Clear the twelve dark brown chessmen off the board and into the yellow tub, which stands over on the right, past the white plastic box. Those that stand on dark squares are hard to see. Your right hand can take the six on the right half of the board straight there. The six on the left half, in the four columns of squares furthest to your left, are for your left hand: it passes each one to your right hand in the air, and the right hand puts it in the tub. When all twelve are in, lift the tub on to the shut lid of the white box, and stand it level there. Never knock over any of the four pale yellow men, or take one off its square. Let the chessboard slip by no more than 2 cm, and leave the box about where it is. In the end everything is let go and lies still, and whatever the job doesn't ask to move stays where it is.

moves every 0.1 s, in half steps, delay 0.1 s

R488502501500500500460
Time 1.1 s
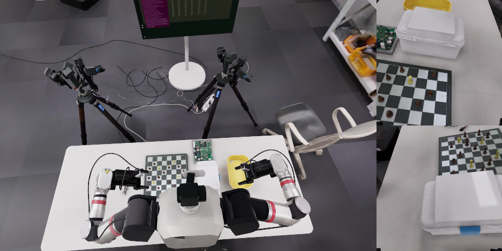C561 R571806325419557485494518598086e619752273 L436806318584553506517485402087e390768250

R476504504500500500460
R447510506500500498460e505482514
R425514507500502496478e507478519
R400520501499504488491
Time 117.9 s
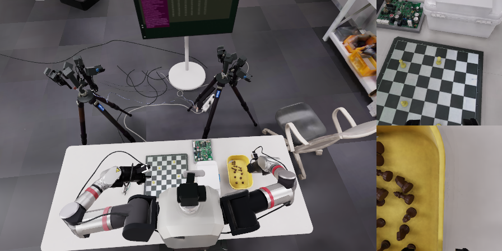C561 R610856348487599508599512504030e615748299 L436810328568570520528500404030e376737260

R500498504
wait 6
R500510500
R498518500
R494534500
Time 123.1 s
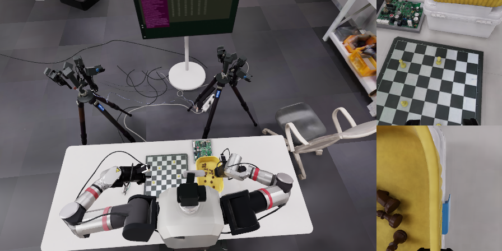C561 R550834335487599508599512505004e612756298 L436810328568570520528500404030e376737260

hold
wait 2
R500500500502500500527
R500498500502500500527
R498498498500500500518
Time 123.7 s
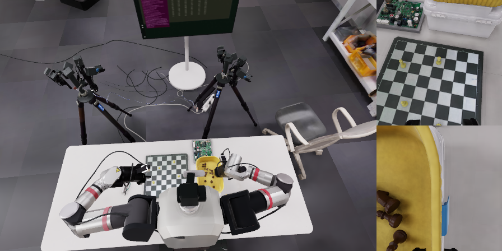C561 R550834335488599509599512505028e612757298 L436810328568570520528500404030e376737260

Re497518488
R500490500e497518484
R502484500
R506468500
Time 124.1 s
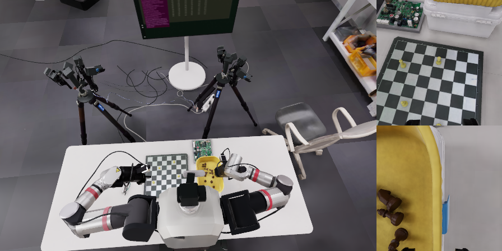C561 R550832335487599509599512505030e612756296 L436810328568570520528500404030e376737260

R512452499
R524436504500498506500
R534426506499498510500
R548442507499500514500e535422458
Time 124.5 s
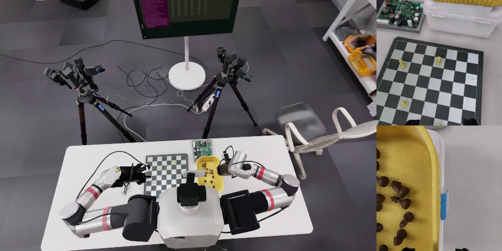C561 R555819335483598508598517506030e617746294 L436810328568570520528500404030e376737260

R554458506499500518500e530422450
R546480503499502510500
R534494502500502502500
R516500497
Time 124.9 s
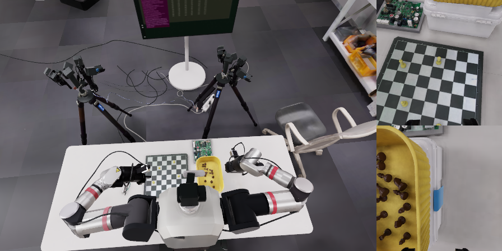C561 R563814336474596507596526505030e621734288 L436810328568570520528500404030e376737260

R506500498
hold
hold
hold
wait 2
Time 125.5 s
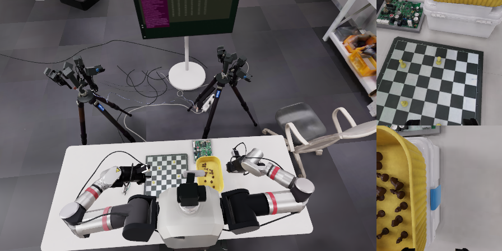C561 R563814336474596507597525505030e621733288 L436810328568570520528500404030e376737260

hold
hold
hold
hold
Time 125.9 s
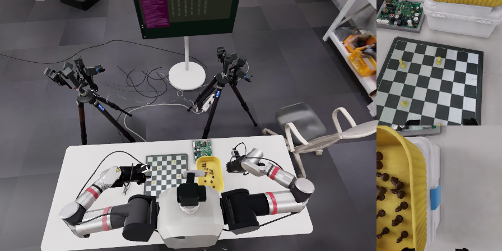C561 R563814336474596507597525505030e621733288 L436810328568570520528500404030e376737260

hold
hold
hold
hold
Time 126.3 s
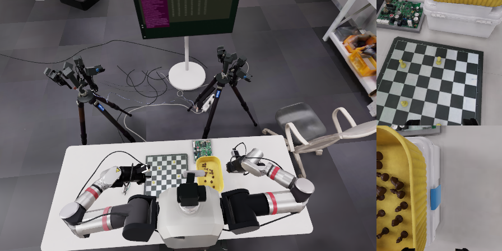C561 R563814336474596507597525505030e621733288 L436810328568570520528500404030e376737260

done
